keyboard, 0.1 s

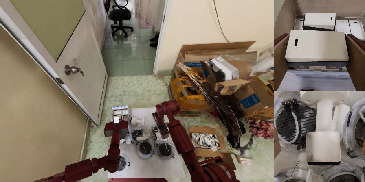R 157 764 208, 19 98 -7, 29 -13 -95, 71. L -135 755 290, -9 58 81, 99 -1 12, 42. Base. Camera 874, 0 82 57, 100 0 0

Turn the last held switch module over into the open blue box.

R> a9 f9 s6 j1 x1 L> d1 f4 w6 l1 x14
